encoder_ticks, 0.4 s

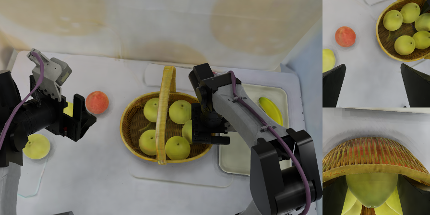R joints 18 101 69 -63 4 111, 282 -116 52, -6 -9 -99, -100 5 5, 71. L joints 11 61 65 -52 39 21, 266 184 245, 63 -51 -58, -51 -84 19, 86. Camera 3 4 864, 40 -2 -92, -1 -100 2
2252,3202,2836,1337,2089,3306,71,2175,2748,2791,1455,2488,2291,86

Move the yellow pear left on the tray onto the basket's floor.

2254,3198,2837,1337,2090,3306,84,2175,2748,2791,1455,2488,2291,86
